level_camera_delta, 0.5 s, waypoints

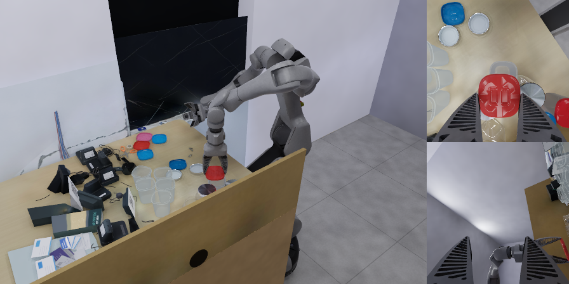R -124 992 1699, -25 -44 -86, 24 83 -50, 109. L 7 1106 1374, -1 100 5, 100 1 4, 86. Camera 1294, 0 56 83, 100 0 0

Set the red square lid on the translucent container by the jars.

R499499500500500500502 L510538491495503499489
